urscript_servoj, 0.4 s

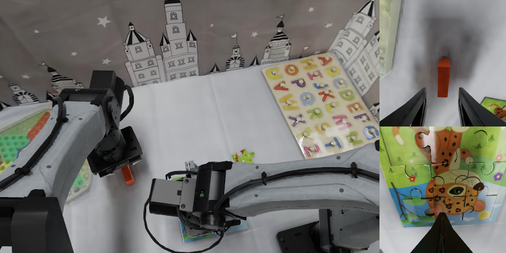R joints 68 92 52 -51 0 71, 94 3 29, -1 -2 -100, -5 -100 2, 0. L joints -16 92 59 -59 0 -27, 253 159 60, -2 1 -100, 20 -98 -1, 41. Camera 7 67 684, 43 -11 -90, -25 -97 0
servoj([1.1829, 1.6087, 0.9053, -0.8861, -0.0026, 1.2305]) # right
rq_move(255) # right
servoj([-0.2706, 1.6004, 1.0335, -1.0215, 0.0010, -0.4742]) # left
rq_move(149) # left

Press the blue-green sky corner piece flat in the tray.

servoj([1.1837, 1.5875, 0.9355, -0.9262, -0.0028, 1.2282]) # right
rq_move(151) # left
